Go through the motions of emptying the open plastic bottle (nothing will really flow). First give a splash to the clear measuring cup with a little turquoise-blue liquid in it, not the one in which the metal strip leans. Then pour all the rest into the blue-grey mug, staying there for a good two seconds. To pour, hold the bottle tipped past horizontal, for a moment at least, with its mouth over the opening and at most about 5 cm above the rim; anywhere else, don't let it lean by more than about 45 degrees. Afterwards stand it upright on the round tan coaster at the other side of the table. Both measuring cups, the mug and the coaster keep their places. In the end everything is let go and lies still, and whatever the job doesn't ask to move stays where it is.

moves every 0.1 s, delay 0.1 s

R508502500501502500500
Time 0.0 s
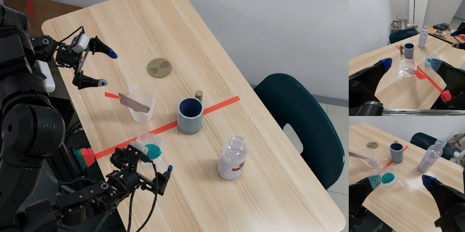C559 R489741362556545570581488443094e414703303 L457730427595524480479501402094e357701424

R514505499502505500500
R527508497506512499500
R535511497509518498500
R540512497511522497500
R539512498511523498500
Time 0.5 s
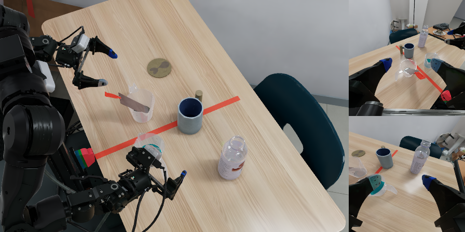C559 R506744359576533556561493421094e418711312 L457730427595524480479501402094e357701424

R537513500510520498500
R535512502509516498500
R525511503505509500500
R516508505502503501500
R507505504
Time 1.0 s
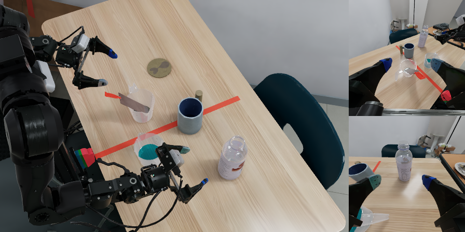C559 R520747359587525542544499410094e423719322 L457730427595524480479501402094e357701424

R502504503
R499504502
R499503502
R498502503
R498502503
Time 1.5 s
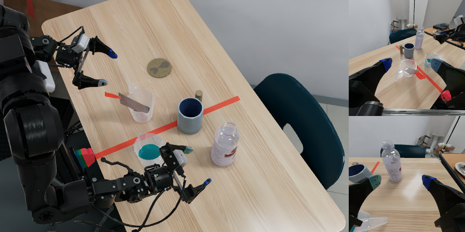C559 R520748359587525542544500410094e425719322 L457730427595524480479501402094e357701424

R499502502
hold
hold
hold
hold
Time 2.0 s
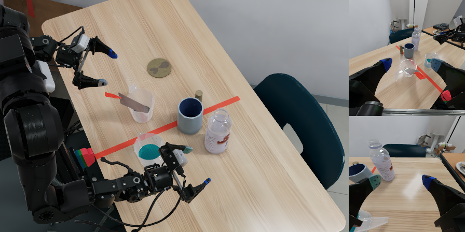C559 R520748359587526543544500410094e426719323 L457730427595524480479501402094e357701424

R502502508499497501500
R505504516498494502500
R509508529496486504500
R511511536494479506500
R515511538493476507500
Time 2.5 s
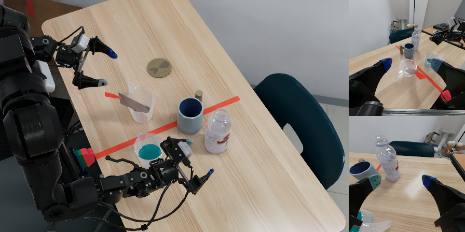C559 R523752373573534559564499423094e436719326 L457730427595524480479501402094e357701424

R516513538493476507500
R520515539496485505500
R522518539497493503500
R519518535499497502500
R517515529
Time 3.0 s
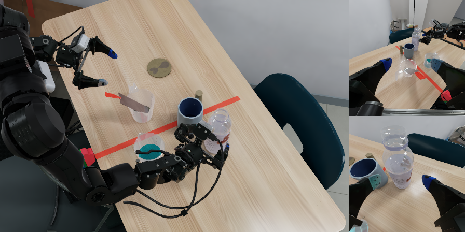C559 R533758391557541571578499437094e454717334 L457730427595524480479501402094e357701424

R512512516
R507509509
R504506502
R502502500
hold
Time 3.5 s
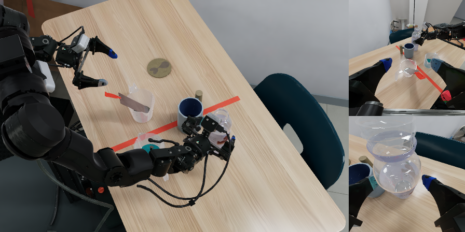C559 R536762396557542571578500437094e461714342 L457730427595524480479501402094e357701424

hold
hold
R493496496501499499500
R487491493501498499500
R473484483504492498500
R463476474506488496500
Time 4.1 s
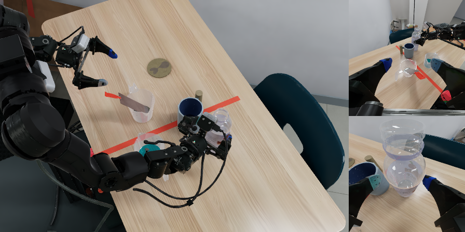C559 R528757393552538577583501444094e455715333 L457730427595524480479501402094e357701424

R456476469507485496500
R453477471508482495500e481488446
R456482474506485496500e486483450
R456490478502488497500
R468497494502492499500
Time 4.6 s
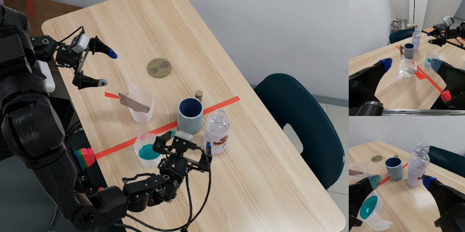C559 R509748381535526590593499464094e447714315 L457730427595524480479501402094e357701424

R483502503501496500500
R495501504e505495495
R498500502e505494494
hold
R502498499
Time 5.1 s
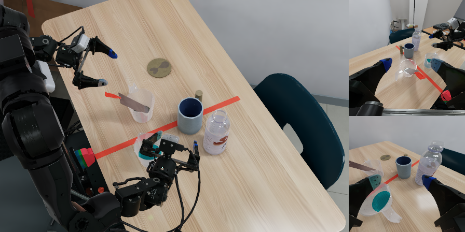C559 R504749382531526591595500467094e445711311 L457730427595524480479501402094e357701424

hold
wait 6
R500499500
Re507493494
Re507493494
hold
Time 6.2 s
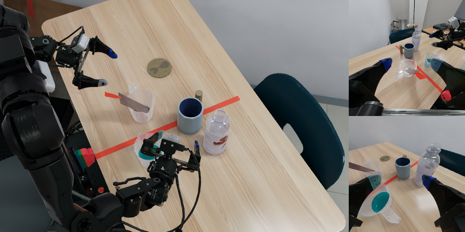C559 R505748382532526591595499467094e446710310 L457730427595524480479501402094e357701424

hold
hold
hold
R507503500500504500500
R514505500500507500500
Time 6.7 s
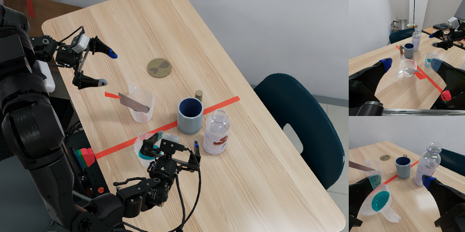C559 R505748382533526591594499466094e447711311 L457730427595524480479501402094e357701424

R526510501500515501500
R534514502500522501500
R536514507501524500500
R536513509501524500500
R536513516500516501500
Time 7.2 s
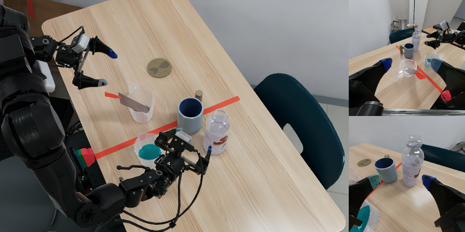C559 R522755385564525573575500434094e450715323 L457730427595524480479501402094e357701424

R537514522500509501500
R532512522500504500500
R523512521
R514510512
R509507507
